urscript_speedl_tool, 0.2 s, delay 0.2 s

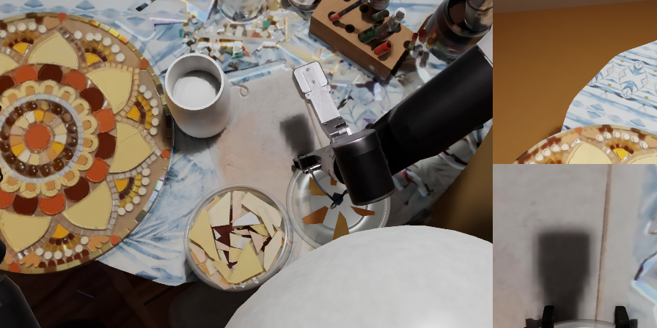R 121 1004 182, -10 96 25, 93 0 37, 52. L -403 841 209, -34 60 72, 90 -1 43, 69. Camera 1019, 0 99 16, 100 0 0

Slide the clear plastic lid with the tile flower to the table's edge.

speedl(in_tool([-0.005, -0.002, -0.001, 0.00, 0.00, 0.00]), a=5) # right
rq_move(64) # right
speedl(in_tool([0.000, 0.000, 0.000, 0.00, 0.00, 0.00]), a=5) # left
rq_move(0) # left
